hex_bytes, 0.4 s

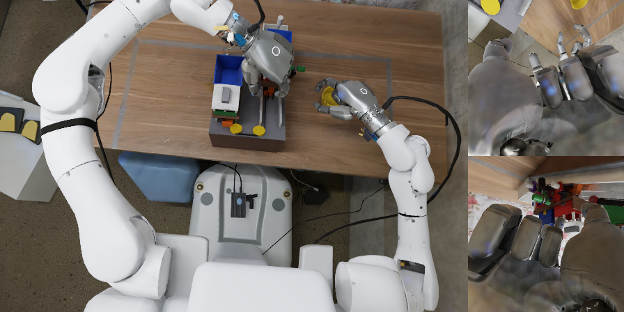R 250 801 340, -51 83 24, -12 20 -97, 32, tips -63 -140 236, -59 -181 237, -29 -143 139, -8 -144 134, 11 -149 126. L 88 681 301, 7 100 -2, 100 -7 -5, 32, tips -65 146 221, -64 187 222, -33 153 124, -12 156 120, 8 161 112. Camera 1037, 0 98 20, 100 0 0

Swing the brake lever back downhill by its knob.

7FC7FF8017FB7FD7FEA378008008008008008008008008008008008008008008007F080D7F97FD7FD816A39800800800800800800800800800800800800800800800
